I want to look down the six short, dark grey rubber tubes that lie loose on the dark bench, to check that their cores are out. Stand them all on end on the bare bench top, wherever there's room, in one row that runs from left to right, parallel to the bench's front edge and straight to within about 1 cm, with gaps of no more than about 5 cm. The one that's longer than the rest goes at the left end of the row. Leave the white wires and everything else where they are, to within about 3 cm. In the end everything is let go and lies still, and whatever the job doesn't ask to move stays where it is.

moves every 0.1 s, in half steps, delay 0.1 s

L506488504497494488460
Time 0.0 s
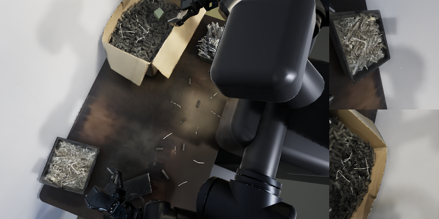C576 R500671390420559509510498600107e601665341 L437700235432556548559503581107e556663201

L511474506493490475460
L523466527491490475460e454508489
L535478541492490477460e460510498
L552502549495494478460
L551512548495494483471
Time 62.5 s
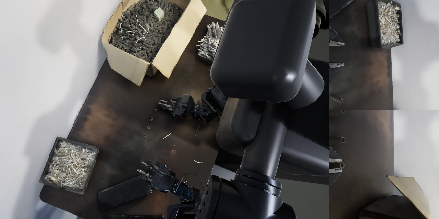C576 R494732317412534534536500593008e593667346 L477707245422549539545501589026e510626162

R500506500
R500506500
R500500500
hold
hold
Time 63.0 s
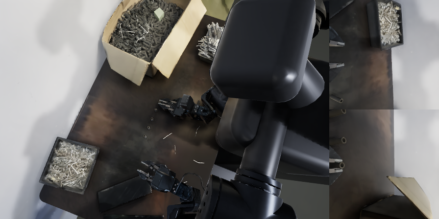C576 R494732317412534534536500593008e593667346 L477707245422549539545501589026e510626162

R502502504
R502502504500500500520
R501502502500500500520
R500502500500500500516
R500500500
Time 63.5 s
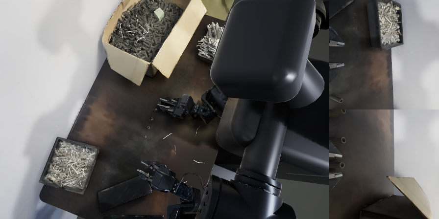C576 R494732317412534534536500593025e593667346 L477707245422549539545501589026e510626162

hold
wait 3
R509492496
R517482495
R535470496487510495500
R548462495476518489500
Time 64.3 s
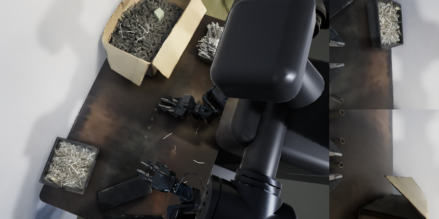C576 R496730317413535535537502593027e596666347 L477707245422549539545501589026e510626162

R559464505473518488500
R566470517478514490500
R571474524483512490500
R571482524477516488500
R573490527475518487500e558462518
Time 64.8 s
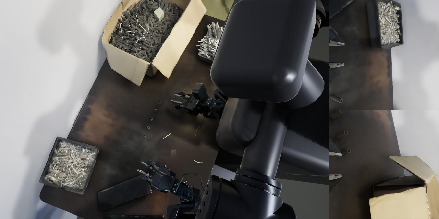C576 R510722319422550537551516585027e607660353 L477707245422549539545501589026e510626162

R553494521483512490500e544470511
R551500517480514489500
R554502518473518488500
R552504514470520487500
R546506511472520486500
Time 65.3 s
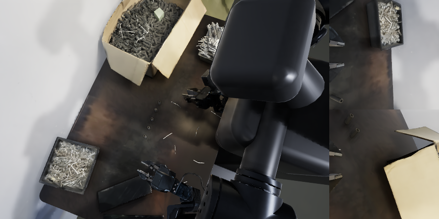C576 R524721324433566535565528571027e617653357 L477707245422549539545501589026e510626162

R537508506472520486500
R532508504470520487500
R526508500470522487500
R522508499472522486500
R519508498472520486500
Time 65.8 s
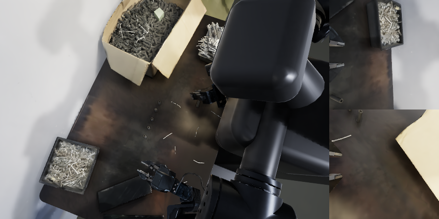C576 R532724324449582526580535548027e621649359 L477707245422549539545501589026e510626162

R514506498472520486500
R512506497470520487500e510492498
R510504498471522489500e512492497
R509504496473522488500
R506504493472520486500
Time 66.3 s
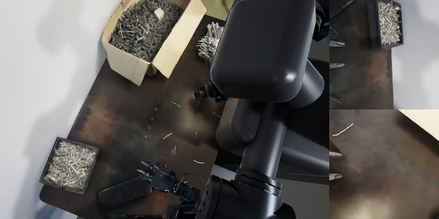C576 R536726323464593511592533523027e622647359 L477707245422549539545501589026e510626162

R505504496470522487500
R504504498471522489500
R504504498473520488500
R504504498473520488500
R502502499473520488500
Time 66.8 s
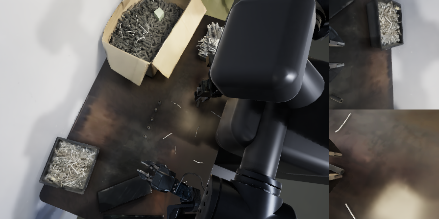C576 R538728320476597490597524497027e622647361 L477707245422549539545501589026e510626162

R502504499472522486500
R500504500473522488500
R499504498473522488500
R503504497472520486500
R501506497472520486500
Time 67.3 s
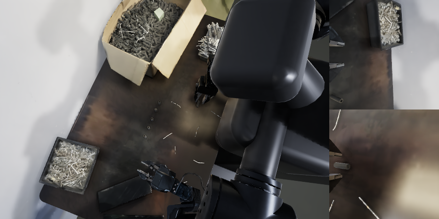C576 R539729318484593468596508474027e622646361 L477707245422549539545501589026e510626162

R501504502485512491500e507504482
R500502504497504497500e506502484
hold
hold
hold
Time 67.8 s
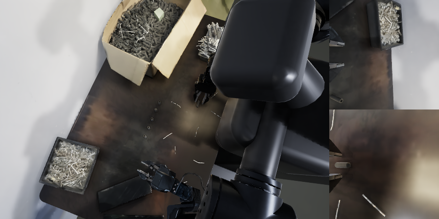C576 R539729318486591460595500467027e623647359 L477707245422549539545501589026e510626162

hold
R500508500500502500500
R499514498500504500500
R497516497
R497512497
R495510498501502502500
R496508495
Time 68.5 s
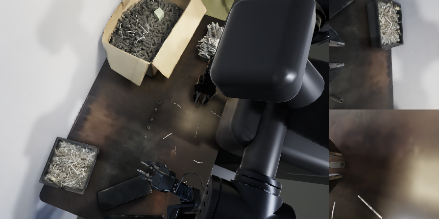C576 R539732318485591460594500465027e623648357 L477707245422549539545501589026e510626162

R498508494
R496508495
R497506497500500500474
R497504497500500500474
R497502497500500500484
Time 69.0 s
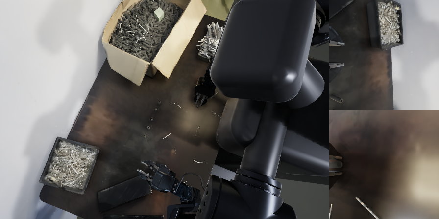C576 R539734317485591461594500465012e622649356 L477707245422549539545501589026e510626162

R497502497500500500493
R497502499499500503493
R497502499499500503493
hold
hold
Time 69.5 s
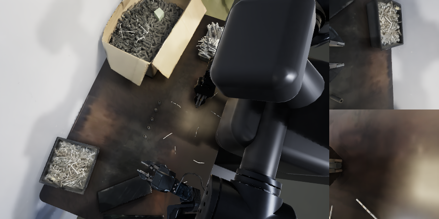C576 R538734317484590460594501465008e622649356 L477707245422549539545501589026e510626162

hold
R485482506513490505493
R471464513526482509493
R447454508523480514493
R435456506519480514493
R439464509517484510493
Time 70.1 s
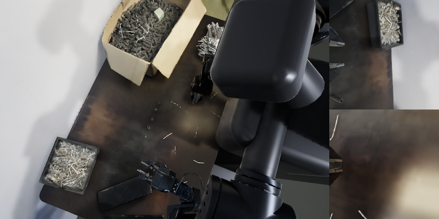C576 R532728320483595473597510476008e618651358 L477707245422549539545501589026e510626162

R431474508521484513493
R424482507524480516493
R430490504526476515493
R436496504526476515493
R448502501526476515493
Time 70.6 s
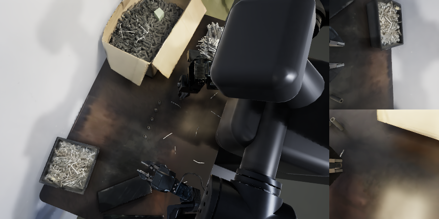C576 R517724323476597491597523496008e607658359 L477707245422549539545501589026e510626162

R457504501528478514493
R465506500527478512493
R471506498527476512493
R476506500527476512493
R480506498525476513493
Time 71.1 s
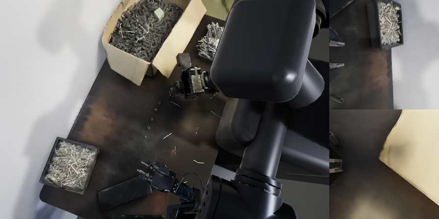C576 R508726325466594509593531520008e601661359 L477707245422549539545501589026e510626162

R481506497527476512493e497504493
R485508500529476511493e498504490
R488510497527478512493
R491510495525478513493
R491508495527476512493
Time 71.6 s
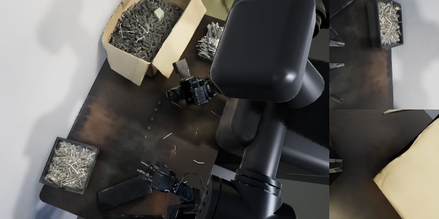C576 R503727326451583525581533549008e599662358 L477707245422549539545501589026e510626162

R492506497526476510493
R491508500526476510493
R492508501529476511493
R494508501529478511493
R495508498527478512493
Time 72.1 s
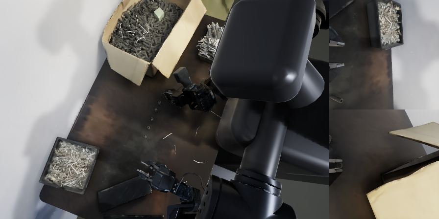C576 R501728327436569534566526571008e597662359 L477707245422549539545501589026e510626162

R495508498527476512493
R496508500529476511493
R494508502529478511493
R496508500529478511493e498502496
R496510500529478511493e500502496
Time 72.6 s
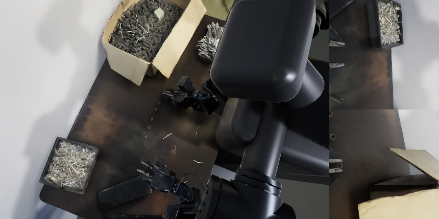C576 R499729327422552535547512587008e596662360 L477707245422549539545501589026e510626162

R497512499526478510493
R499508498515486504493
R499504498504496500493
hold
hold
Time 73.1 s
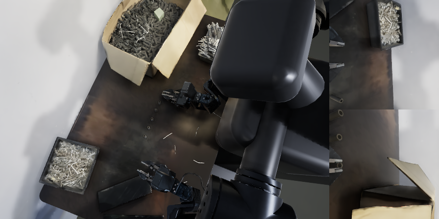C576 R498731327415542533537501593008e595663359 L477707245422549539545501589026e510626162

hold
hold
R499502498
hold
R499504498
R499506498
R500500500
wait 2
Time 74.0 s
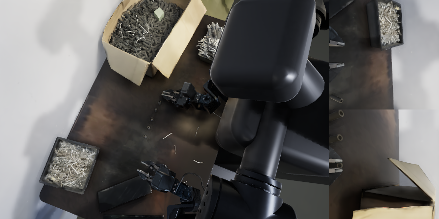C576 R498731327415542533537501593008e595663359 L477707245422549539545501589026e510626162

hold
R501502502500500500520
R501502502500500500520
R500502500500500500517
R500500500500500500505
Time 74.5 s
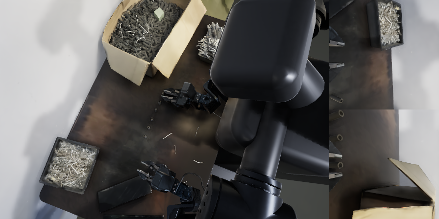C576 R498731327415542533536501593024e595663359 L477707245422549539545501589026e510626162

hold
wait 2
R507490497
R517482493
R528470490
R536464487
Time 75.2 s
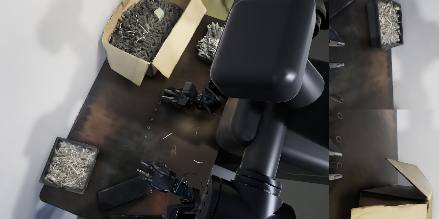C576 R499729326415541533537501593027e596662360 L477707245422549539545501589026e510626162

R541454484
R545448483
R541454484
R536462487
R521480493e522490499
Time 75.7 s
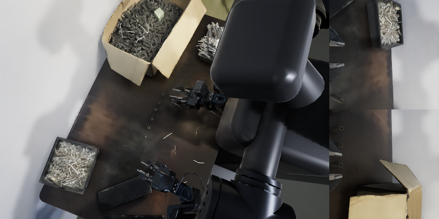C576 R508718323415541533537501593027e602658364 L477707245422549539545501589026e510626162

R510494498e515496495
R503500503
hold
hold
hold
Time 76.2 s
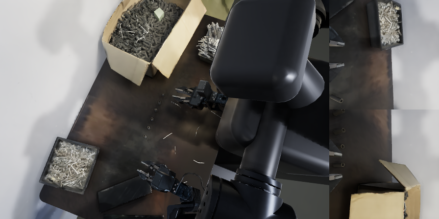C576 R511715322415542533536501593027e605656365 L477707245422549539545501589026e510626162

hold
hold
hold
hold
hold
